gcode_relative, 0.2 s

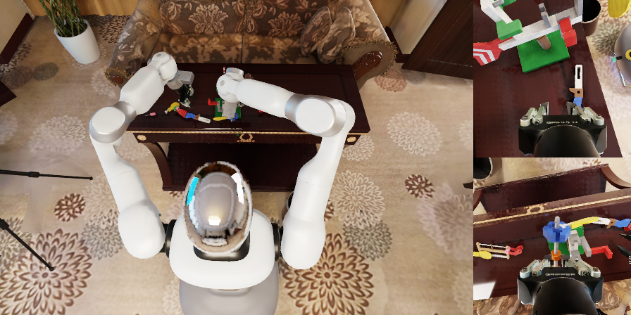R 616 -10 154, 51 -2 -86, 13 99 5, 20. L 692 195 56, 18 -24 -95, -96 18 -22, 37. Camera -162 -37 1054, 49 1 -87, 3 -100 1

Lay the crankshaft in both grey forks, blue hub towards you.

T1 G91 G1 X4.9 Y16.9 Z-0.2 A-1.0 B0.5 C3.9 S0.0
T2 G91 G1 X-7.3 Y1.9 Z-0.1 A1.9 B1.5 C-2.6 S34.6
